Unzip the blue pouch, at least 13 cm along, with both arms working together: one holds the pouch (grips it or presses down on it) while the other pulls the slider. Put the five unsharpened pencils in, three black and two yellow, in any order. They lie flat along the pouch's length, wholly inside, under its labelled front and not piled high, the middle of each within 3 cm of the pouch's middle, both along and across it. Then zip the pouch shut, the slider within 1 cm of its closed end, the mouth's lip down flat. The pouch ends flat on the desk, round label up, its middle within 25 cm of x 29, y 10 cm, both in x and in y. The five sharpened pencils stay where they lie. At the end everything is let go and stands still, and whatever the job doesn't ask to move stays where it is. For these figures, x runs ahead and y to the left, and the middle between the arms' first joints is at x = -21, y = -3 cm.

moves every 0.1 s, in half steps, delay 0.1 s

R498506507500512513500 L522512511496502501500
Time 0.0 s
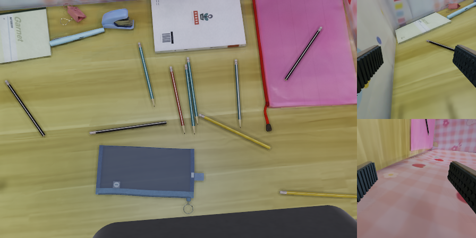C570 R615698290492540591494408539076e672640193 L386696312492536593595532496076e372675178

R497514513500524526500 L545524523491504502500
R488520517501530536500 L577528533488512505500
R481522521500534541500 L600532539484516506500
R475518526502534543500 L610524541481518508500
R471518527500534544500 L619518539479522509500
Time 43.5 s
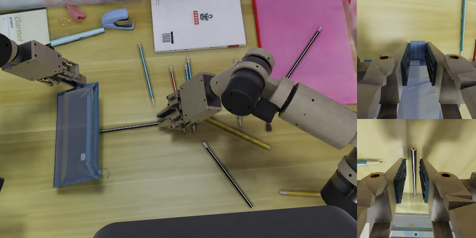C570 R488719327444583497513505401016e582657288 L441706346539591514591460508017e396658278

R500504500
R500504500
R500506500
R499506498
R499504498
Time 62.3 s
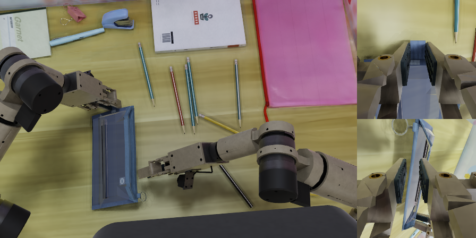C570 R481705292428569494433428480015e591677271 L461716335539591514591460508017e406668270

R554474518509490492505
R567490527520480483505
R574506540528472477506
R578520547532466473500
R582522552534464472506
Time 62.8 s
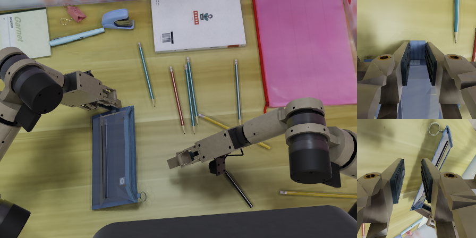C570 R499703298439579494430444456021e598672281 L461716335539591514591460508017e406668270

R581522550534464472505e503482519
R579522548534464472512e495496504
R577522543531464472510
R573520544531468474514
R569520542529470476509e510504497
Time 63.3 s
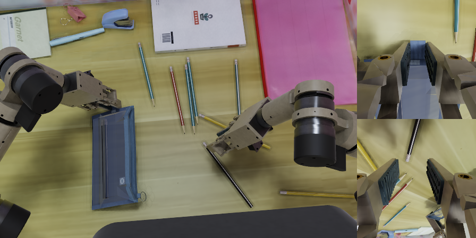C570 R521709311464593505442482421035e602666287 L461716335539591514591460508017e406668270

R550514529520478481508e497514487
R524508514511488491500
R511504507505494496500
hold
hold
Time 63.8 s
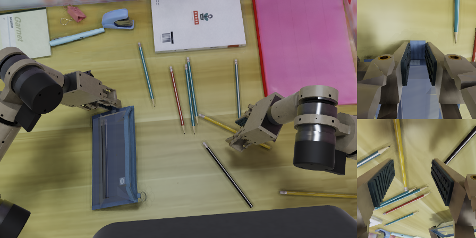C570 R531712317474596514453500412043e603668286 L461716335539591514591460508017e406668270

hold
Re485516482
Re464530463
R497500497e459532456
Re453530453
R502502496e444530445
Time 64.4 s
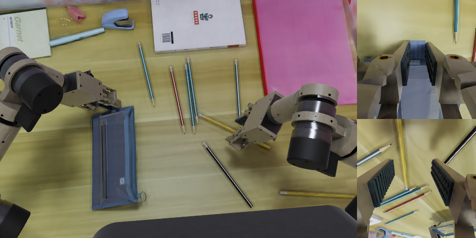C570 R530711318474595515454501411043e598671281 L461716335539591514591460508017e406668270

R505506493e437528440
R506508492
R507508489
R509506495
R506504498
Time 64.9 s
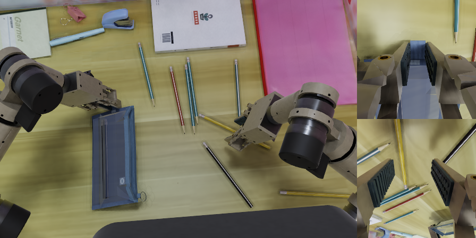C570 R530711317474595514454500411043e591675275 L461716335539591514591460508017e406668270

R504504499
hold
hold
hold
hold
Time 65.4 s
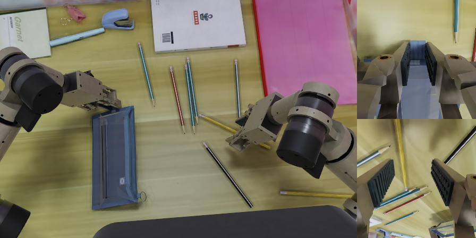C570 R531712317474596514453500412043e589675273 L461716335539591514591460508017e406668270

hold
hold
R525502495
R551502489
R565504488
R572506487e559522490
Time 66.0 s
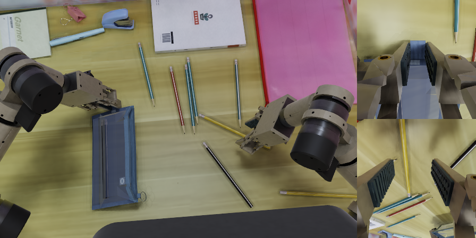C570 R538712316474596514453500412043e593678271 L461716335539591514591460508017e406668270

R554506489e549514493
R535504495
R516502497
hold
hold
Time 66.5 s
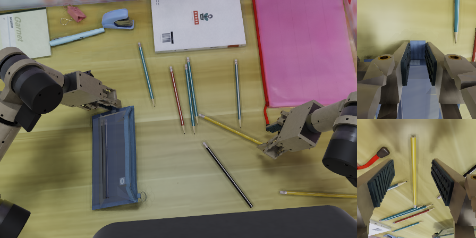C570 R549713314474596514453500412043e602681270 L461716335539591514591460508017e406668270

hold
R499508498500500500475
R499516498500500500475
R500520500500500500484
R498524501
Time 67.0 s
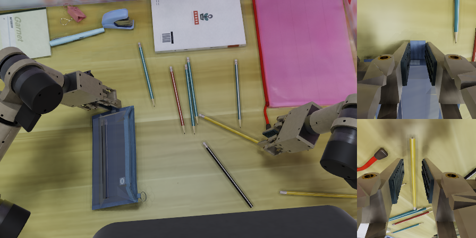C570 R548715314474596514453500412021e602682268 L461716335539591514591460508017e406668270

R499524498
R500520497
R502516499
R501512502
R500508500
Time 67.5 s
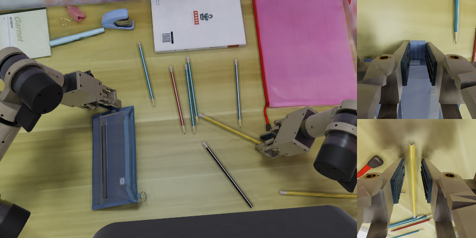C570 R548721313474596514453500412020e604683266 L461716335539591514591460508017e406668270

R500504500
R500504500
hold
R500500500500500500481
R500500500500500500481
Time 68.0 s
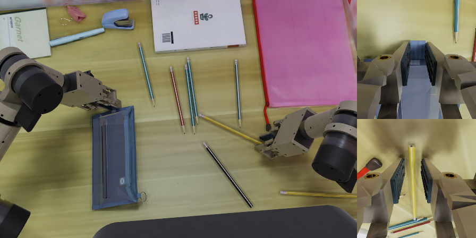C570 R548722313474596514453500412015e604683265 L461716335539591514591460508017e406668270

R500500500500500500491
R500500500500500500495
R500500500500500500495
R500500500500500500495
R500492500
R500484500
R500472500
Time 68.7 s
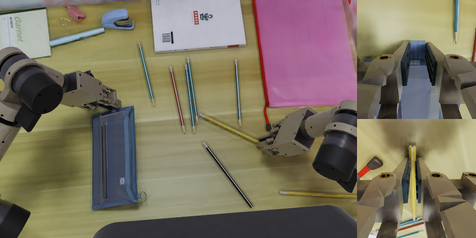C570 R548721313474596514454500411006e604683266 L461716335539591514591460508017e406668270

R500464500
R498478501
R498496501
hold
hold
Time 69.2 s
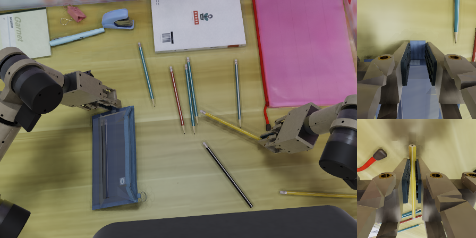C570 R548716313474596514454500411006e601681268 L461716335539591514591460508017e406668270

hold
R480492485493508504494
R457482470484514508494
R436472457476520512494
R422468447470526514494
R416466445470526517494e456484503
R417466444470526517494e467486504
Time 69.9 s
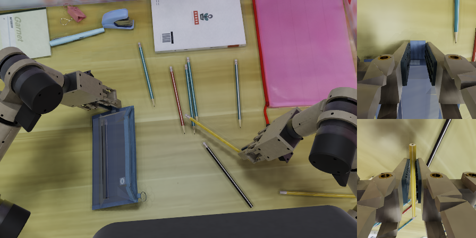C570 R533709303465594499439477424006e589679267 L461716335539591514591460508017e406668270

R420466444469524516494
R417464444469526516494
R417466444469526516495
R417466441469524516495e481496487
R426476455473522515495e501502494
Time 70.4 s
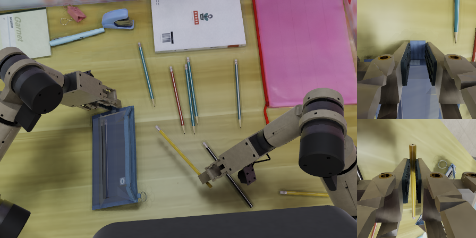C570 R512701289451586484429450450006e578676263 L461716335539591514591460508017e406668270

R439490470481520511494
R445508484489514509494
R450522500496510508494e517510496
R454528504498510507494e526510507
R457532507498508507494
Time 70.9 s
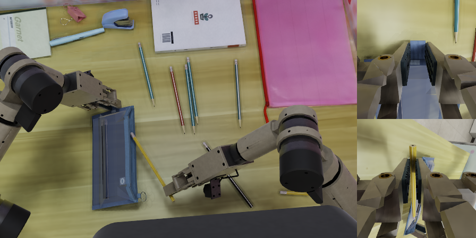C570 R493700282437575481430435472006e578678260 L461716335539591514591460508017e406668270

R454528507498508507494
R454524507499508506494
R464518522499506506494e519496529
R472512539499504506494e527490551
R485510541501504502494
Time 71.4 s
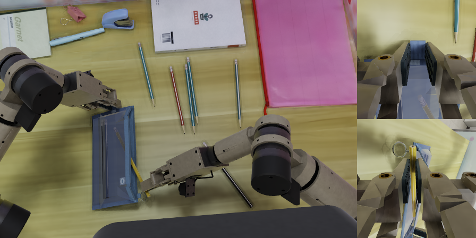C570 R481706286431571485433429478006e580678261 L461716335539591514591460508017e406668270

R489506530501504502495
R494502515e512494521
Re514498517
hold
hold
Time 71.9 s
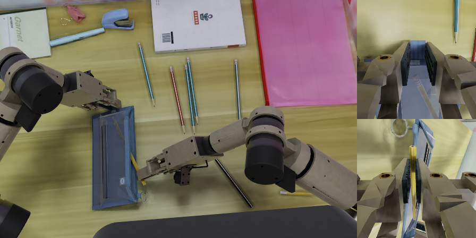C570 R479708292430570487433429479006e582676267 L461716335539591514591460508017e406668270

hold
hold
hold
R500500500500500500514
R500500500500500500511
